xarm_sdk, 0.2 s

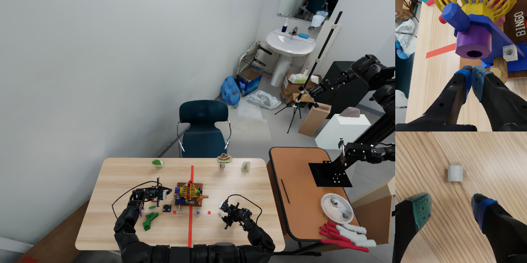R 264 -220 42, 27 42 -87, 84 -54 0, 37. L 386 103 129, 33 -81 -48, -82 1 -58, 0. Camera -68 -62 1273, 62 0 -78, -1 -100 -1
right.set_servo_cartesian([263.8, -220.0, 42.5, -179.8, -29.6, 57.0])
right.set_gripper_position(337)
left.set_servo_cartesian([386.2, 102.5, 128.9, -130.0, -41.1, -129.0])
left.set_gripper_position(0)

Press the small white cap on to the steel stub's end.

right.set_servo_cartesian([264.0, -220.1, 42.6, -179.9, -29.6, 56.9])
left.set_servo_cartesian([386.1, 102.8, 128.8, -130.1, -41.1, -128.9])
